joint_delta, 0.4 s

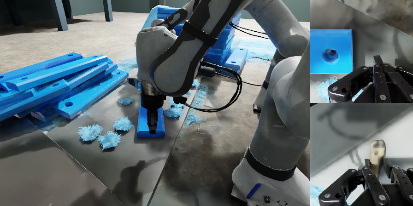R joints -4 51 2 -79 12 136 -65, 762 -267 18, 12 17 -98, -83 56 0, 32. L joints 9 -12 -1 -163 -1 151 -23, 356 322 80, 0 0 -100, -55 83 0, 0. Camera 94 724 501, 45 -72 -54, -85 -53 0

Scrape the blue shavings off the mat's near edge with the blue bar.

R503484496501496480507510 L498504495504498500495500
